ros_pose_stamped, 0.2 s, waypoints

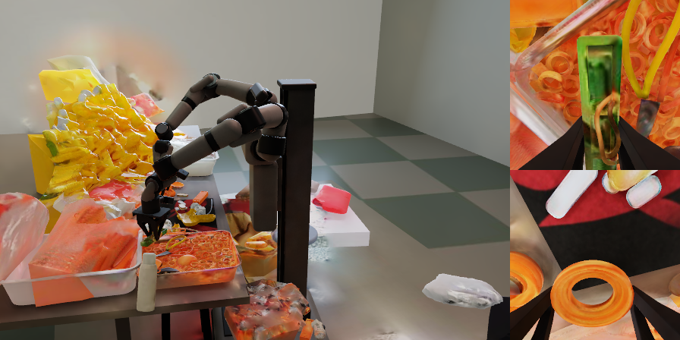R 425 -117 50, 1 -1 -100, 31 95 0, 59. L 428 355 99, -1 0 -100, -89 46 1, 24. Base. Camera 282 1784 833, -12 -93 -34, -99 12 0
right_pose: {position: {x: 0.4246, y: -0.1172, z: 0.0503}, orientation: {x: 0.155, y: 0.988, z: -0.002, w: 0.004}}
right_gripper: {position: 0.0587}
left_pose: {position: {x: 0.4275, y: 0.3551, z: 0.0987}, orientation: {x: 0.521, y: -0.854, z: -0.004, w: 0.002}}
left_gripper: {position: 0.0241}
base: {forward: 0.0000, left: 0.0000, turn_left: 0.000}

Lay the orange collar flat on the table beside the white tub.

right_pose: {position: {x: 0.4255, y: -0.1179, z: 0.0542}, orientation: {x: 0.156, y: 0.988, z: -0.002, w: 0.005}}
right_gripper: {position: 0.0532}
left_pose: {position: {x: 0.4279, y: 0.3551, z: 0.1022}, orientation: {x: 0.521, y: -0.854, z: -0.004, w: 0.001}}
left_gripper: {position: 0.0187}
base: {forward: -0.0001, left: 0.0000, turn_left: 0.000}
